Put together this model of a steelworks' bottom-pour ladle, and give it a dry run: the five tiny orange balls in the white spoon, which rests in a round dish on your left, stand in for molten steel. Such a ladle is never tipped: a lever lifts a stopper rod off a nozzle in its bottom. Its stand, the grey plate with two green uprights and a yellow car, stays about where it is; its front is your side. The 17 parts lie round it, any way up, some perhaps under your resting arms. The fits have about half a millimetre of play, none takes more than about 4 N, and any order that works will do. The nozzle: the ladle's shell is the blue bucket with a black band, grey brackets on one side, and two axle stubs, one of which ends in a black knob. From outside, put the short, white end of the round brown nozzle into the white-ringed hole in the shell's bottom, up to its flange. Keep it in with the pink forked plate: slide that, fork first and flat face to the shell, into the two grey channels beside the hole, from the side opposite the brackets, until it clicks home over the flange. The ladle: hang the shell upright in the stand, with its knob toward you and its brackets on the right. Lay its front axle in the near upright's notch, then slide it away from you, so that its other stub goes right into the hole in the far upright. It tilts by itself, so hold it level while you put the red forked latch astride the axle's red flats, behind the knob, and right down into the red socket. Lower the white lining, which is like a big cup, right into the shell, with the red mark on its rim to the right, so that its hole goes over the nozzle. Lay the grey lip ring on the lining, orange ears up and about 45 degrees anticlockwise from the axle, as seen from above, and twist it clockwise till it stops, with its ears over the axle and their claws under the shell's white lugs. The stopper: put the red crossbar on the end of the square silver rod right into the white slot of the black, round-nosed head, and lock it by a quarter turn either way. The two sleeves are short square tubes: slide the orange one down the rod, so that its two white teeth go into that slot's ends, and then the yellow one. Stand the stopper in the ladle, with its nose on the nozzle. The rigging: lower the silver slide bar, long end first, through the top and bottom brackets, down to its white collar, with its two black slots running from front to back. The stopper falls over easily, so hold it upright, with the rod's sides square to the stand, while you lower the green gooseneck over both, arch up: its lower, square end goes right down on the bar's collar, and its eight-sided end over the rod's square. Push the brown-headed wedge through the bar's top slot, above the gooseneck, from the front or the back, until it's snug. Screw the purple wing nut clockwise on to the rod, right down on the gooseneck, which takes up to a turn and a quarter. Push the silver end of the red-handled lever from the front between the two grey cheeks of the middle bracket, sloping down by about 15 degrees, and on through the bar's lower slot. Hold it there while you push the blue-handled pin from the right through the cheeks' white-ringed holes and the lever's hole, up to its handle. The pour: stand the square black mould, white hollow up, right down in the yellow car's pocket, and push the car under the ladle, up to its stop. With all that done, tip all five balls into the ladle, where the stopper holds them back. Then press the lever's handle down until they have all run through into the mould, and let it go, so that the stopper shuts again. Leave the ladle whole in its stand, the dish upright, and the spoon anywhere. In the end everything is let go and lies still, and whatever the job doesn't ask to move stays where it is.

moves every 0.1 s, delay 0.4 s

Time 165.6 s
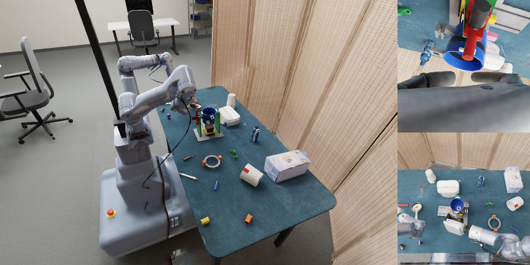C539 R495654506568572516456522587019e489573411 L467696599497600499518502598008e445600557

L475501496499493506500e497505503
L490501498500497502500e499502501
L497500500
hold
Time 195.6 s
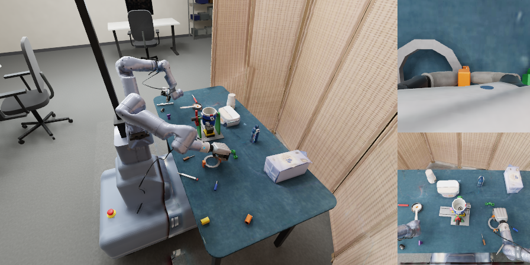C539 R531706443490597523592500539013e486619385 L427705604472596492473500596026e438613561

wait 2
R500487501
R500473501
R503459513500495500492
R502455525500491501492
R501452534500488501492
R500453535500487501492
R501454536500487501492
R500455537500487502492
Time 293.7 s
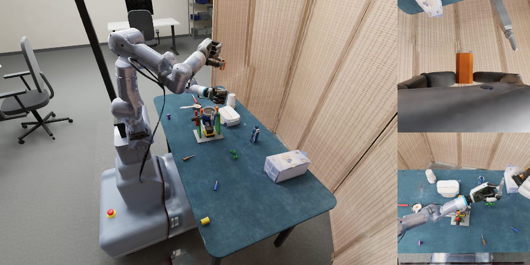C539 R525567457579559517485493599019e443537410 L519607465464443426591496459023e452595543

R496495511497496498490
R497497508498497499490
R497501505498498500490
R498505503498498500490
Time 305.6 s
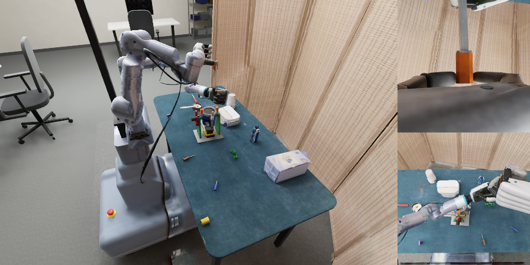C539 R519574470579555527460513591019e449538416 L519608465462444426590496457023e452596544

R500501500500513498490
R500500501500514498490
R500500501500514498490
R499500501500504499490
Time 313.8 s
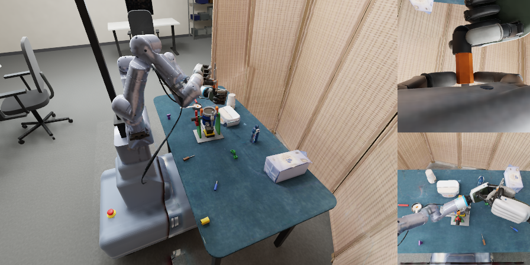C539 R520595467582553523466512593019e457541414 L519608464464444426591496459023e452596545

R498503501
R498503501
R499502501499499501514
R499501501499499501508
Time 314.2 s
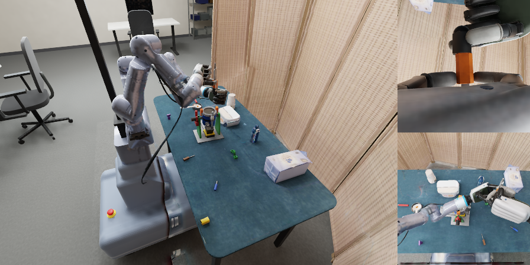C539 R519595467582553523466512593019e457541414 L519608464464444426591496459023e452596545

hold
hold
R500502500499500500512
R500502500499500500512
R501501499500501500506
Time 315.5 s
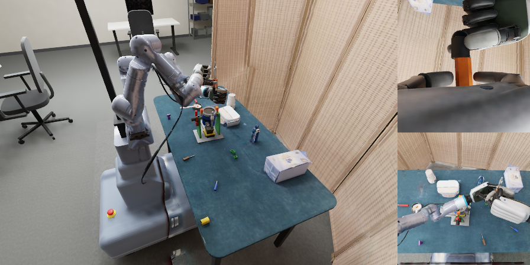C539 R518596467581554523466513593025e456541414 L519607465464443426591495459023e452596545

R495513485507505502500
R501520478511507501500
R501521478511507503500
R500521479511507504500
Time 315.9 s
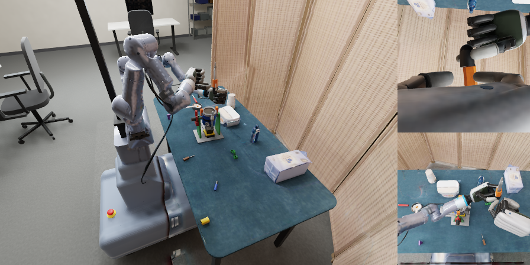C539 R511598461582553523468508594025e455541408 L519607465464443426591495459023e452596545

R499523477513508504500
R500520481511507504500
R499520481511508505505e521535471
R499522477512510505505e518542463
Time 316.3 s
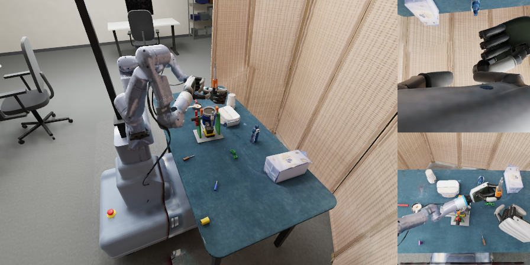C539 R511605453584550522477496597025e466547401 L519607465464443426591495459023e452596545

R499518482509508504500
R499517483510508504500 L507505503502497501490
R499520479512511505500e505546468 L514509506504493501490
R499516485508508504500e496528471 L511506506503494500490
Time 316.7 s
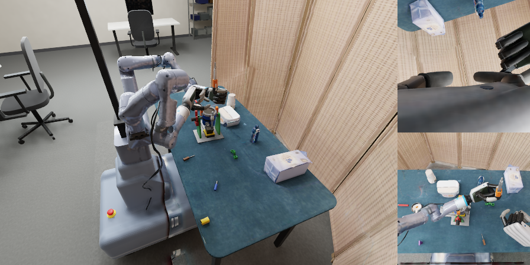C539 R512614444584551520489480597027e479563392 L519607465464443426591495459023e452596545

R498515485508509504500 L511505506502495500490
R498519480511512504500 L515508507503493500490
R497524477513514506500 L519510510504491500490
R497523477512515506500e480543470 L519510510504491501490
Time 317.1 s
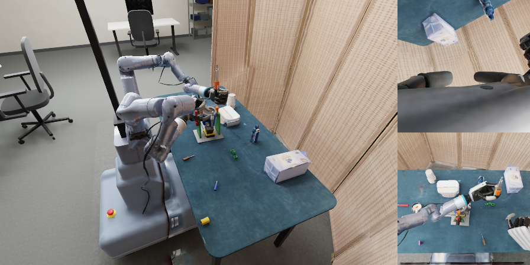C539 R512622436583553516503467594027e483579381 L522610466468446422593497464023e451596545

R497522477511515507500e473538469 L519510509504491501490
R497521478511515506500 L518510509504491501490
R497521479511515506505 L518510508504491500490
R497521478511516506505e471535485 L518510508503491500490
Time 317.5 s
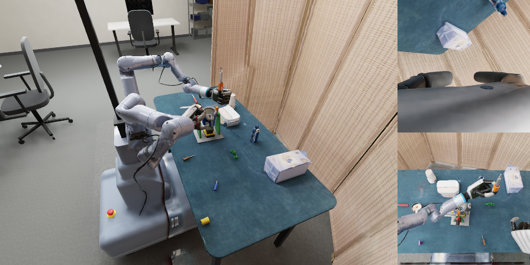C539 R511630427582557509522455586027e481596373 L528613469476451416596499473023e451597546

R497521477510516506500e466532484 L518510509503491501490
R497522478510516506500 L518510509504491501490
R497522479511516506500 L518510509504491500490
R498521478510516506500e468526494 L518509507503492500490
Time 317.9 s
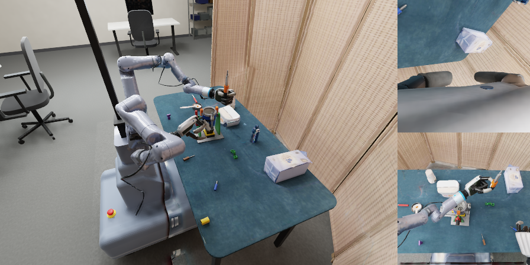C539 R510639418577564501544446572029e472612364 L535618473487457410599500486023e451598545

R498521476510516506500e464522493 L518509507503492500490
R497521476510516505500 L518510507504492500490
R497522477510516505505 L518510508504491501490
R498522477511516506505e471517501 L518509508504491501490
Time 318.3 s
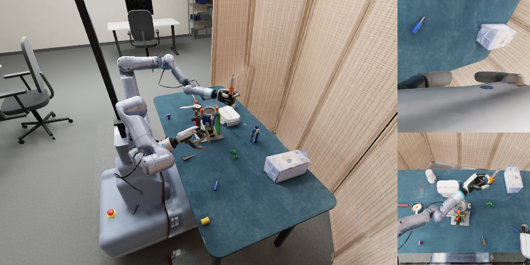C539 R509648409570571494563441551029e461624361 L542623477499463407600501498023e452599544

R498522477510516506500e467515500 L511504504501495500490
R497522476510516506500 L504501500
R497522477511516506500
R498522476510516505500e475513506 L500498499
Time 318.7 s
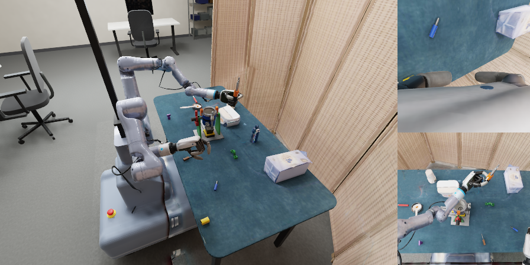C539 R508657400562577490577442527030e450632360 L550627480511470405599501511023e453602541

R498522477510516505500e471512506 L500498499
R497522476510516506500 L500498499
R497522477510516505500 L500498499
R497522477510516505500e484512511
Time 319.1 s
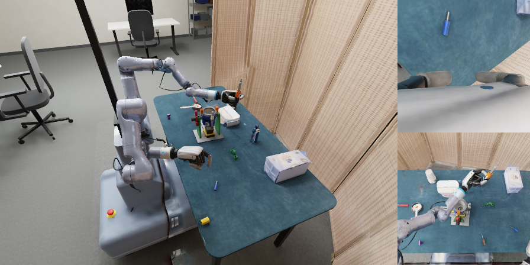C539 R507666391553584489585447500031e441638361 L551628481513471405599501514023e453603540

R497522477510517505500e483512511
R497522478511517505500
R497522478511516505500
R497522477510516505500
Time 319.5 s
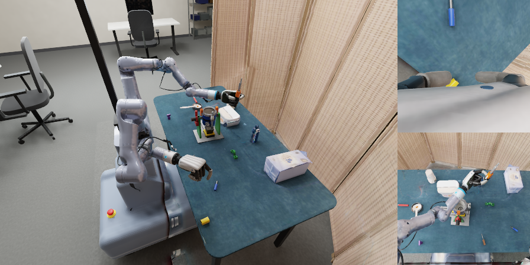C539 R506675381544589490585455474031e433643364 L551628481513470405599501513023e453603540

R498522478510516504500
R498522479511516504500
R498523478510516504500
R498523478510516504500
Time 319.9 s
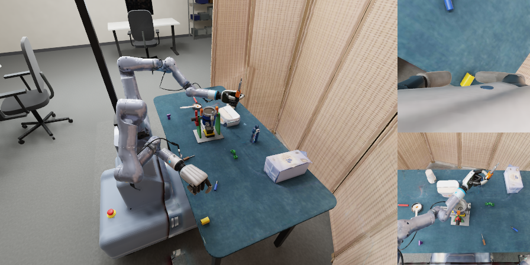C539 R505684371535593494579467448031e430647368 L551628481513470405599501513023e453603540

R498521480510515504500
R498517484509513503500
R499514488507510502500
R500508493504505501500
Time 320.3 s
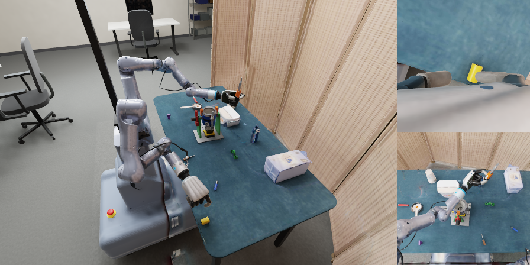C539 R504693362529596500566480428031e431649371 L551628481513470405599501513023e453603540

R500507494503504501500e508497496
R500507493503505501500e509496496
R499506492503505501500
R499505494503505501500
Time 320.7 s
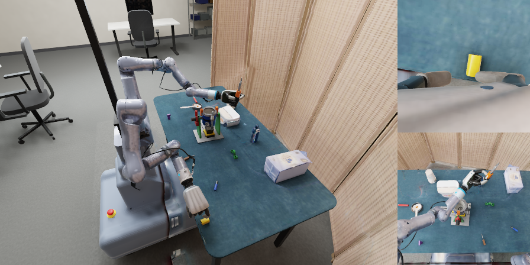C539 R504699356525597506554491416031e434650373 L551628481513470405599501513023e453603540

R499505495503504501500
R500505495502504501500
R500506495502504501500
R500504496502503500500e506496496
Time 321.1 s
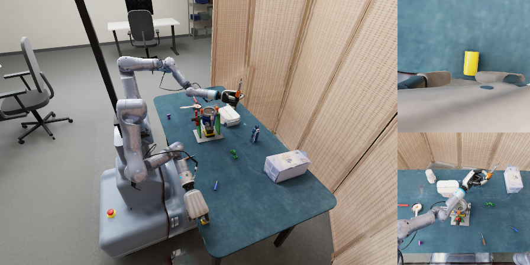C539 R504702353524597509549496413031e436650372 L551628481513470405599501513023e453603540

R500502499e504496495
R499500499
hold
hold
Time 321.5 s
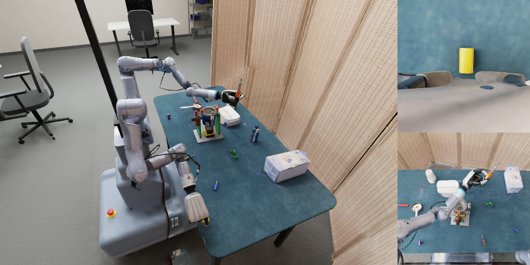C539 R504704351524597510544499410031e437650372 L551628481513470405599501513023e453603540

hold
R501506500
R503511501
R504512503
R503509503
R502507501
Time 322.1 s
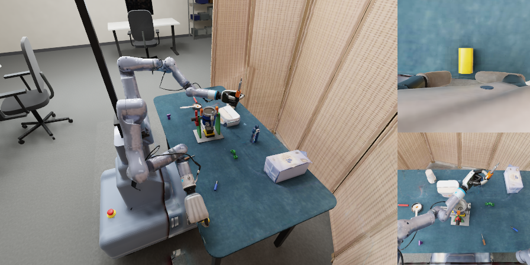C539 R504705351524597511543499410031e438649372 L551628481513470405599501513023e453603540

R503507501e507498498
R503507502e508497498
R502507501
R501506501
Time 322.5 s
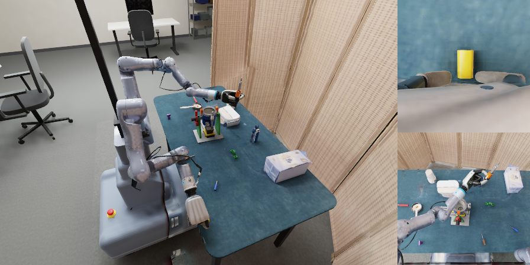C539 R505709351524597511543499410031e439650373 L551628481513470405599501513023e453603540

R501504502
R501501502
R501500501501500500488
R501500501501500500488
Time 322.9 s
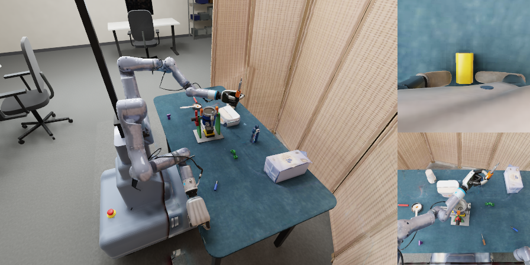C539 R505711351524597510543499410031e441649373 L551628481513470405599501513023e453603540

hold
hold
hold
hold
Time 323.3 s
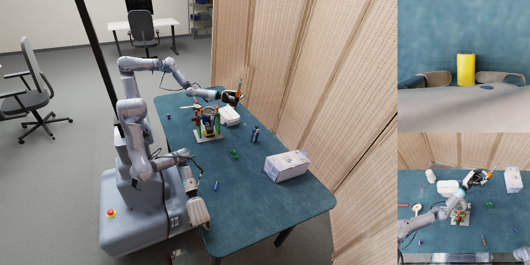C539 R505712352524597511543500410029e441650373 L551628481513470405599501513023e453603540

R500500500500500500495
R500500500500500500495
hold
hold
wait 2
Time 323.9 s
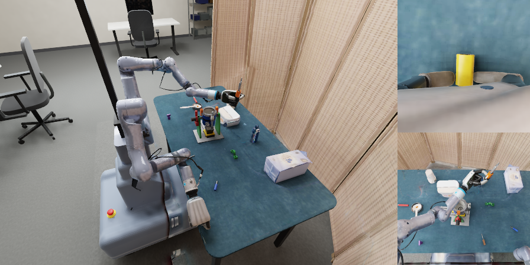C539 R506712352524596511543500410022e441649373 L551628481513470405599501513023e453603540

R500500500500500500482
R500500500500500500482
R500500500500500500486
R500500500500500500486
R500500500500500500486
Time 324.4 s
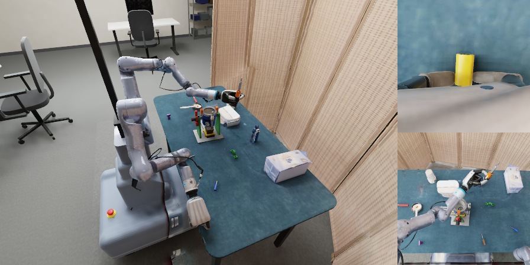C539 R506712352524596511543500410020e441649373 L551628481513470405599501513023e453603540

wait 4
R500487501
R500473501
R506464511494495500490
R510462524490490501490
R514461533488487501490
R514460531486487500490
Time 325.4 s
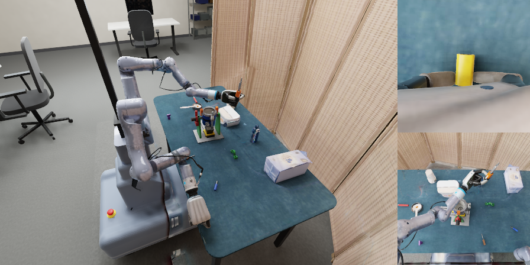C539 R506708352523597512544500410020e442649372 L551628481513470405599501513023e453603540

R514461532487487500490
R514461533487487500490e521504519
R514461533487487500490e509513525
R515462534488487499490
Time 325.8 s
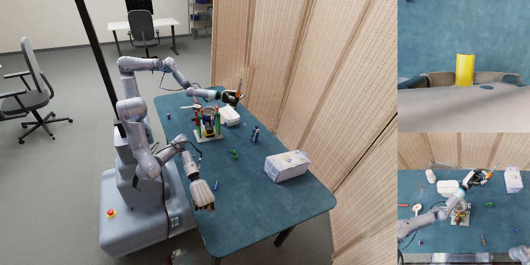C539 R510693362521598501556489418020e449648374 L551628481513470405599501513023e453603540

R516461534488487498490
R515461534488487499490e511506523
R514461535488487499490e512504522
R515461535489486499490
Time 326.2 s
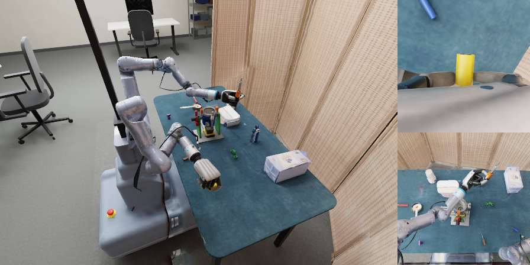C539 R515677376520597485572475435020e457650382 L551628481513470405599501513023e453603540

R516462536488486499490
R515462535488487499490
R515462536488487499490e510500520
R515462536488486499490e505502520
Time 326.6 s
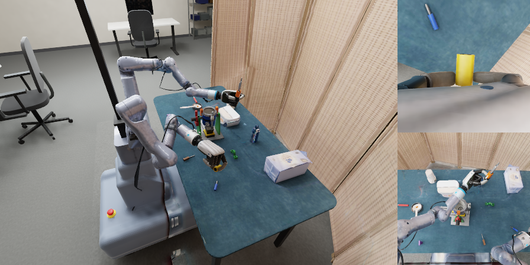C539 R521660389524593471583465456020e463651391 L551628481513470405599501513023e453603540

R515462537488486499490
R515461536488486500490
R516462536488487500490
R516463536488487499490e513490515
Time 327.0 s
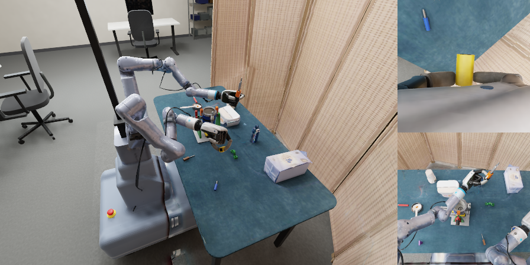C539 R527645404531586459589459480020e470648398 L551628481513470405599501513023e453603540

R515463536487486499490e512490514
R514463536487486500490
R515462537487487500490
R515463537488487500490
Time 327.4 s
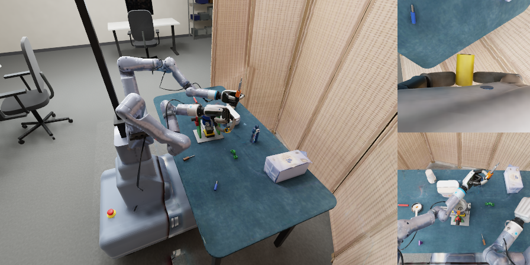C539 R533629419540577450590457506020e477644405 L551628481513470405599501513023e453603540

R515464538487487500490
R515464538487487500490
R515465539486487500490
R515466539486487500490
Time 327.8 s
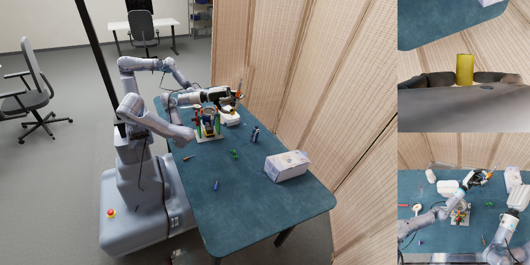C539 R539613434550566444586461532020e483637410 L551628481513470405599501513023e453603540

R516467540487487501490
R516467540487487501490
R516468541487487501490
R516470542487487501490e509461499
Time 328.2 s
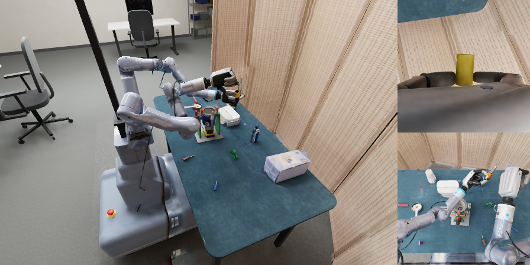C539 R544598450561554442578469554020e489626414 L551628481513470405599501513023e453603540

R509486527492492500490e505476497
R503500510497497500490
R501509504
R501509503
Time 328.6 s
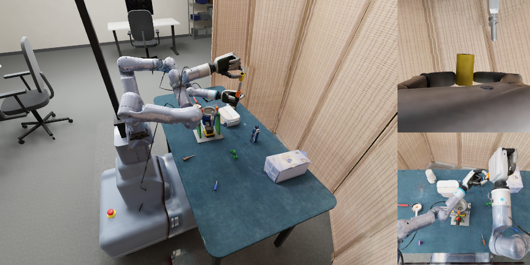C539 R551585467572543445566483573020e493614415 L551628481513470405599501513023e453603540

R501509504499499500490
R502507503
R501504501
hold
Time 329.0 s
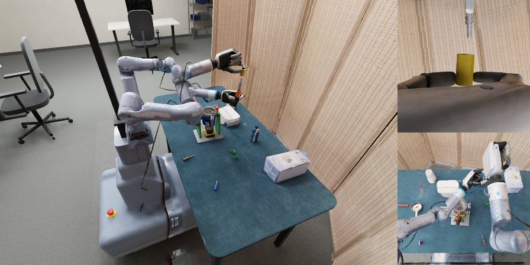C539 R552583472575540447562486577020e494609414 L551628481513470405599501513023e453603540

hold
hold
R501504500499501503490
R501507501498501505490
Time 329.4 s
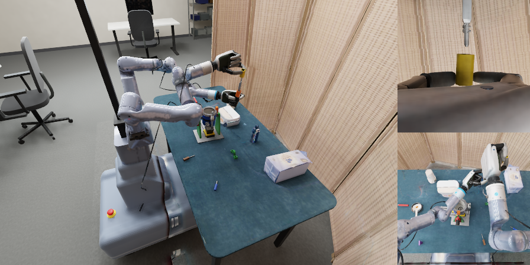C539 R552585473575539447562487578020e494610414 L551628481513470405599501513023e453603540

R501506501499500503490
R501504500
R500506501
R499507502
R500506502
R500505501
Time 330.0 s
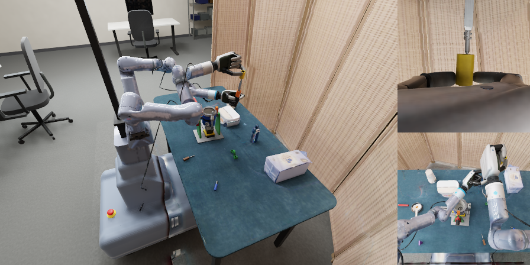C539 R553587473573541446563490577020e494610415 L551628481513470405599501513023e453603540

R500506501
R500506501500503501490
R500505501500506502490
R500504501500508502490
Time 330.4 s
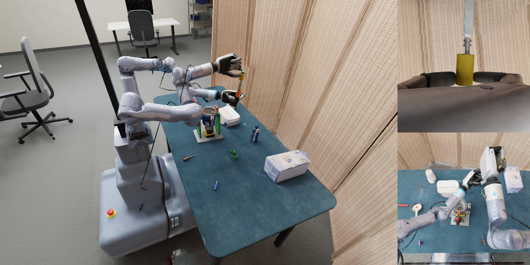C539 R553589474573542446563490577020e494611416 L551628481513470405599501513023e453603540

R500503501500509502490
R499503502500502500490
R498503501500494498490
R499504499500489498490
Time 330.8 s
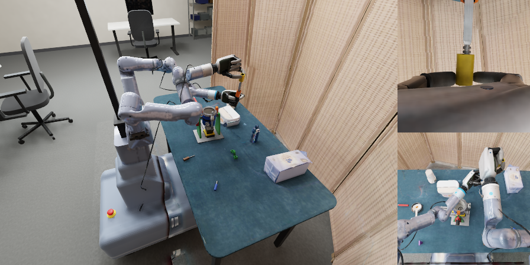C539 R553591474569543442567491574020e494612419 L551628481513470405599501513023e453603540

R500503499500487498490e501505460
R501503499500488498490e499503462
R502503500499490498490
R501503501500498500490
